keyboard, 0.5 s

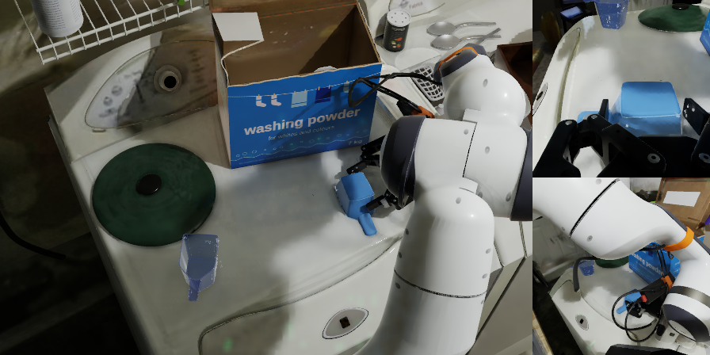R 174 1162 779, -85 40 -34, -34 7 94, 87. Camera 1193, 0 82 57, 100 0 0

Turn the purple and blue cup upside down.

> a21 r47 s13 e1 l2
